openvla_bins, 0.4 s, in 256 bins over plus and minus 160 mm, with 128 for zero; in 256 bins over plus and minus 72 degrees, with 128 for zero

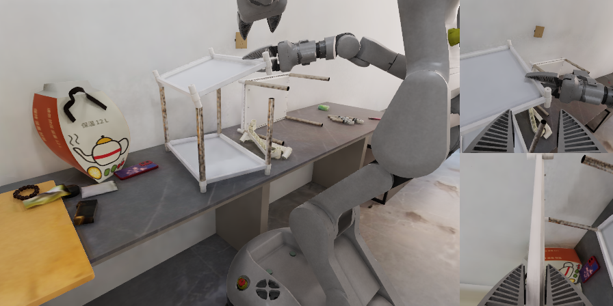R 64 -330 985, -96 8 28, 22 82 52, 29. L 73 -320 708, 6 3 100, 97 -24 -5, 64. Camera 503, 0 -92 -39

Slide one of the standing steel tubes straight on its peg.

138 154 144 121 123 140 0 128 128 128 128 128 128 137
